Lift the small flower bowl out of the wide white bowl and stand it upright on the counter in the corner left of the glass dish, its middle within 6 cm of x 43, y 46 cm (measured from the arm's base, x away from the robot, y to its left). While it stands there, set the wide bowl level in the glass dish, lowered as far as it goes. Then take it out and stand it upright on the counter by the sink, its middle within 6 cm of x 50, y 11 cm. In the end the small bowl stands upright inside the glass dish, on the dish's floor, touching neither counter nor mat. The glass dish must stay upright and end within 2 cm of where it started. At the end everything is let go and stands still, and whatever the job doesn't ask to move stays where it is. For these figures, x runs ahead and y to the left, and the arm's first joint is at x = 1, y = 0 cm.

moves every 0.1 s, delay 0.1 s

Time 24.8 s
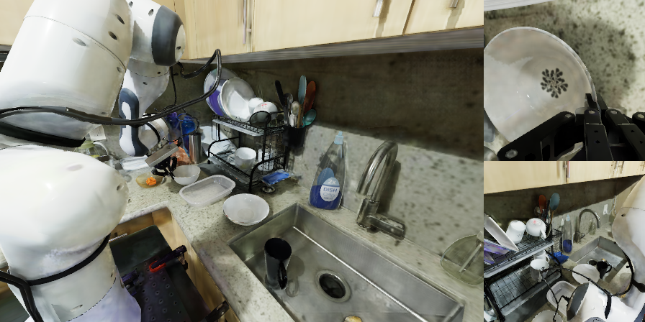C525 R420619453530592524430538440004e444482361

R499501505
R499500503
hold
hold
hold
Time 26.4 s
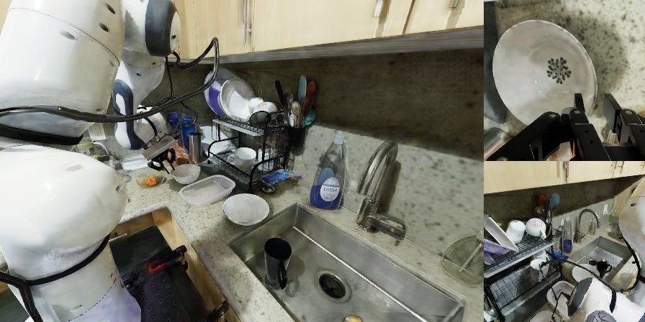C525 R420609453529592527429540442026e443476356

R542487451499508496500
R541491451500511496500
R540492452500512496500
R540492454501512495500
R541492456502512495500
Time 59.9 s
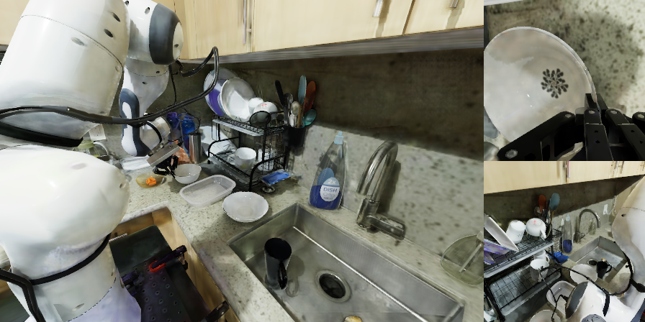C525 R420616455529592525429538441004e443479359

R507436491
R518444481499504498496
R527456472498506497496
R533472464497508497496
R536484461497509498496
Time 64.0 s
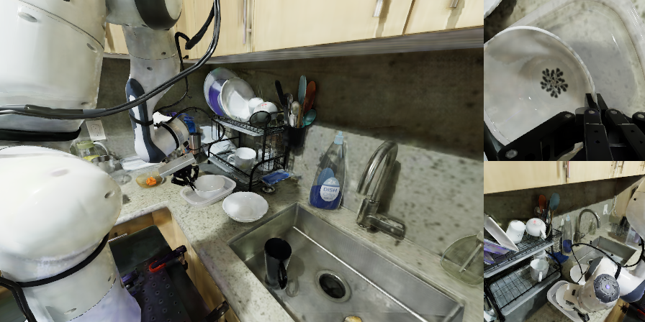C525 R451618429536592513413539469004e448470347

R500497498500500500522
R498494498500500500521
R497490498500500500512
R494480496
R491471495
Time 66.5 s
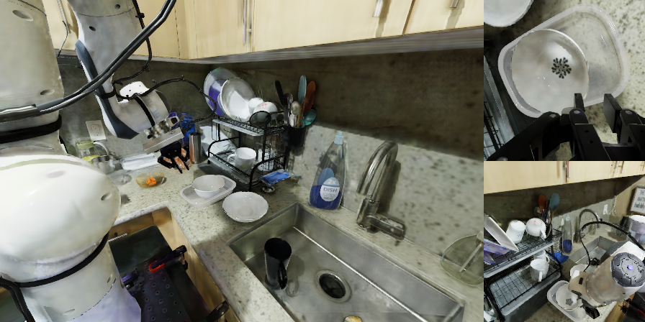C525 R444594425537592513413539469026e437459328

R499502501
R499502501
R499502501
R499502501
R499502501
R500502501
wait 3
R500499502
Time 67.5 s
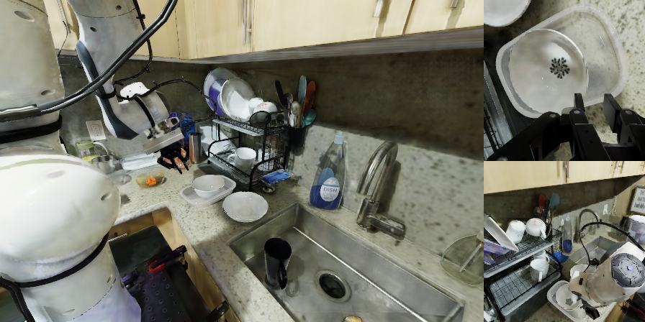C525 R444595425536592513413538468026e437459328

R501499502
R501499502
hold
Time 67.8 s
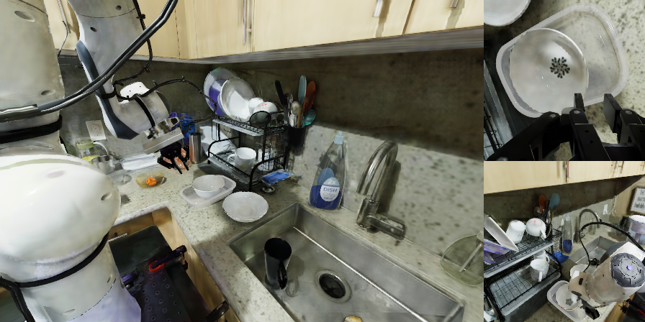C525 R444594425536592513413538468026e437459328

done
